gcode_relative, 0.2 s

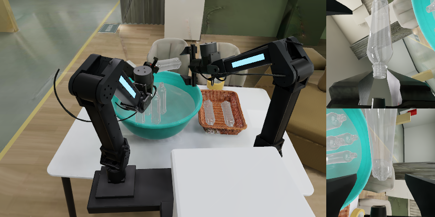R 431 -5 379, 79 49 -37, 41 3 91, 84. L 381 139 401, 100 -8 5, 8 46 -88, 23. Camera -466 128 847, 78 -5 -62, -5 -100 1

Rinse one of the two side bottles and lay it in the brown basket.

T1 G91 G1 X0.3 Y-0.3 Z0.3 A0.0 B0.0 C0.0 S85.8
T2 G91 G1 X0.2 Y-0.5 Z0.2 A0.0 B0.0 C0.0 S0.0
